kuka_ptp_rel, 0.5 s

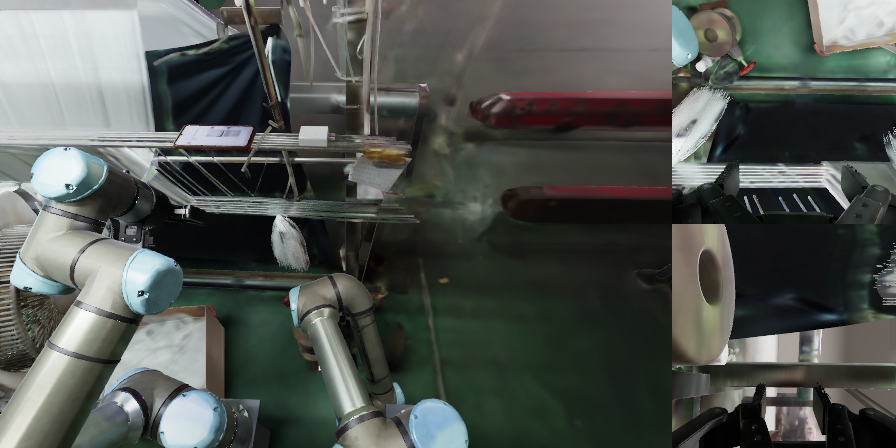R joints 113 11 124 -314 -108 91, 343 -51 288, 100 9 -1, 1 1 100, 43. L joints 72 -128 112 -103 -81 -14, 367 315 799, 48 2 -88, 1 100 3, 88. Camera -83 -64 1341, 63 4 -77, 3 -100 -2

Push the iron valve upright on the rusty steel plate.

R: PTP_REL {A1 0.05, A2 -0.15, A3 0.12, A4 0.08, A5 -0.05, A6 0.01}
R: GRIP(43.8)
